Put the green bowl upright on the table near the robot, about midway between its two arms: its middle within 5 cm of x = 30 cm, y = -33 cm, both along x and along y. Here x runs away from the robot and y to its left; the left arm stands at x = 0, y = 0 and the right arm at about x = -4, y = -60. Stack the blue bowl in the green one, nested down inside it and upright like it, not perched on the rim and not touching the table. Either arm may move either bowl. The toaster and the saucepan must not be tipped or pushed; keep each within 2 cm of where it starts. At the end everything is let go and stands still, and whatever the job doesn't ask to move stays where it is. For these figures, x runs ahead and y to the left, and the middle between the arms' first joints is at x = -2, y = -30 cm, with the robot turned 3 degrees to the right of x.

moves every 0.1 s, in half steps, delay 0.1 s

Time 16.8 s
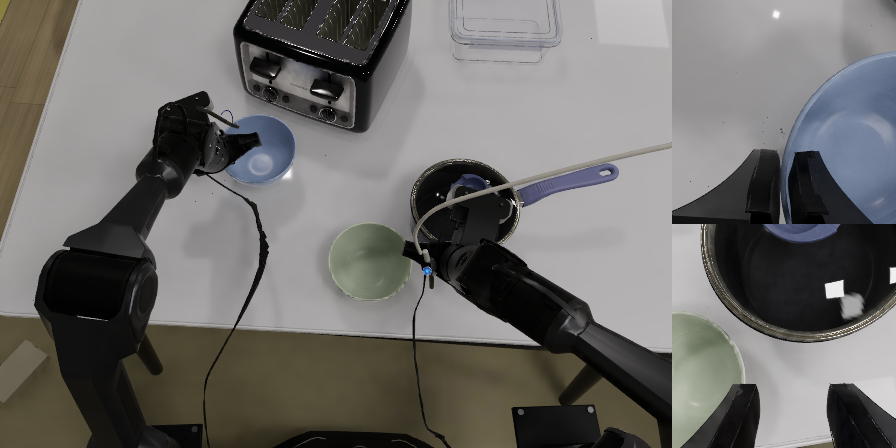C566 R541692321498591542596513476034 L450712371501591541595486530003

R516500502 L515468492502506498498
R512500502498500500500 L515470492
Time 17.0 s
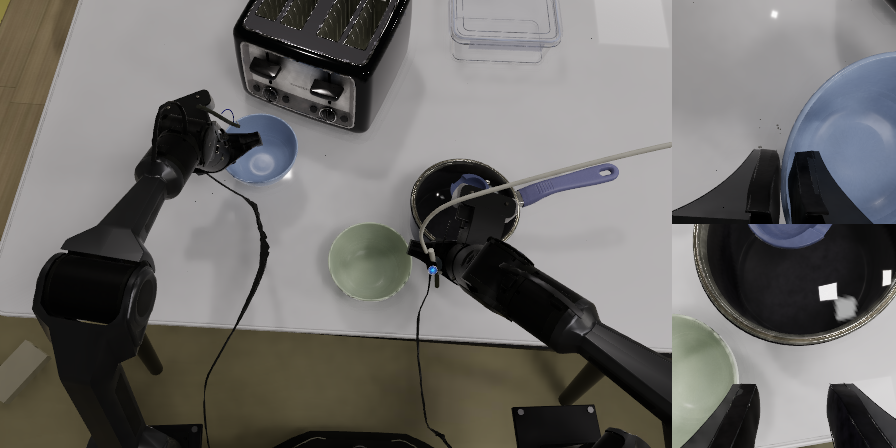C566 R542692322499591542596512476034 L451710371501591541595486528003

R512500502 L513472492500506498498
R512500502 L513472494
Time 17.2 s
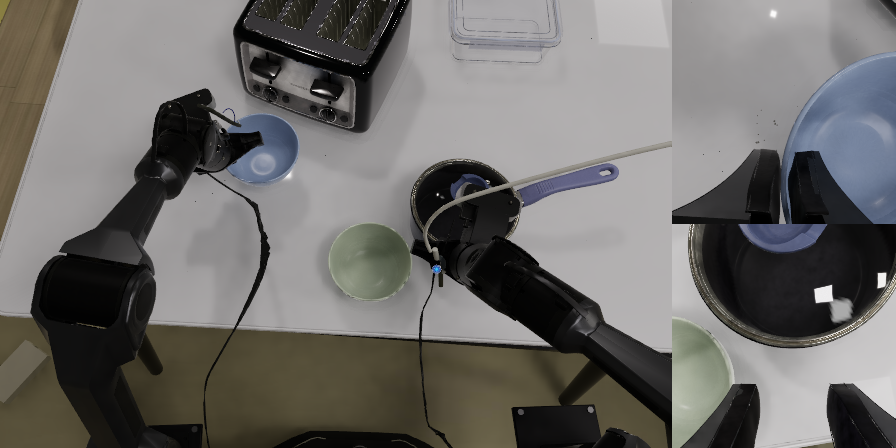C566 R543692322499591542596512477034 L451709370502591541595486527003

R510500501 L513476496
R506502501 L510480497
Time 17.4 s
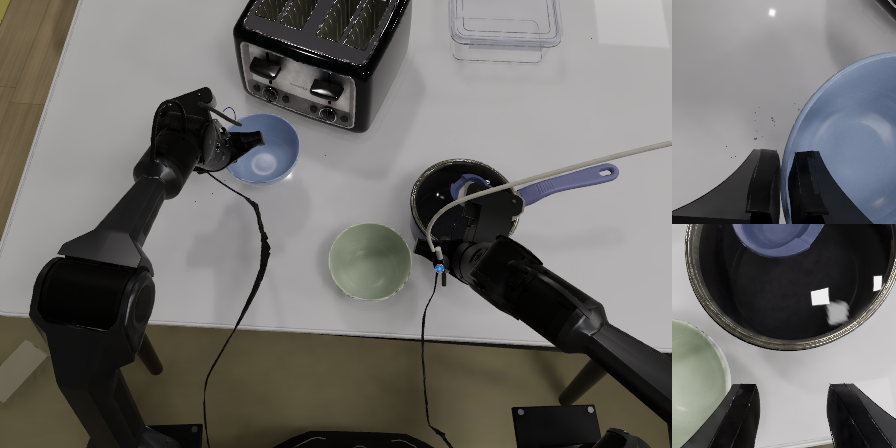C566 R544692322499591542597512477034 L452708370502591540595486527003

L508486499
R500504498 L506488499
